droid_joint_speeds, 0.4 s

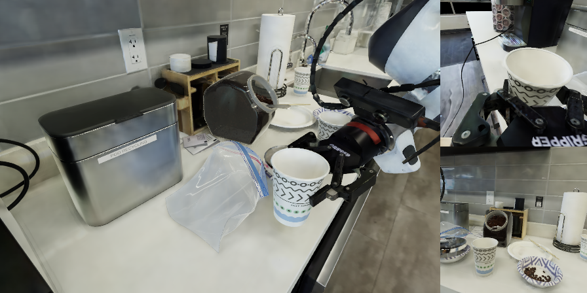R joints 3 -12 16 -164 97 114 29, 302 310 134, 0 94 -35, 100 0 1, 77. Camera 84 562 408, 75 -38 -54, -45 -89 1

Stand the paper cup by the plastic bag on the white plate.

[-0.01, -0.01, 0.01, 0.00, 0.00, 0.00, 0.01, 0.13]
